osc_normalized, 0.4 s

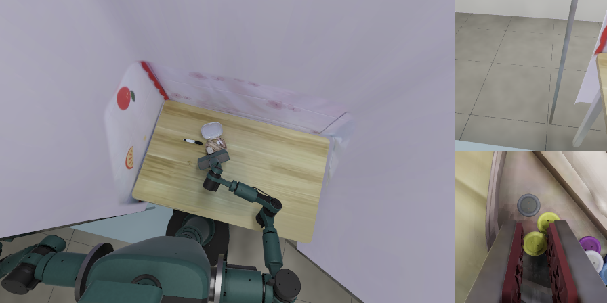R 477 -85 48, 39 20 -90, 44 -90 -1, 10. L 341 487 351, 92 -1 -38, 0 -100 1, 86. Camera 275 -195 1177, 20 2 -98, 9 -100 0

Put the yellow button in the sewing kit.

[0.000, -0.001, -0.021, 0.000, 0.000, 0.000, 0.92, 0.000, 0.000, 0.000, 0.000, 0.000, 0.000, -1.00]
